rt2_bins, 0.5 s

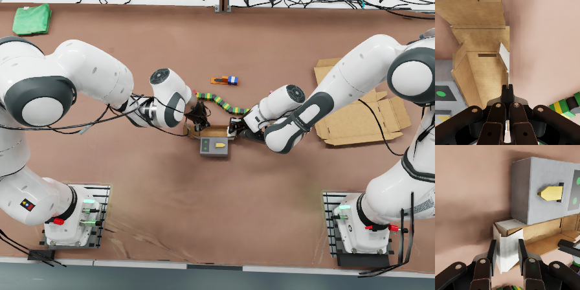R 312 -65 34, 0 50 -87, 1 87 50, 30. L 338 46 39, -3 -37 -93, 100 -1 -3, 3. Camera -142 -15 1094, 35 1 -94, 2 -100 -1

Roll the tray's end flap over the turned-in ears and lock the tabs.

0 128 129 130 121 129 128 186 128 128 128 128 128 128 254
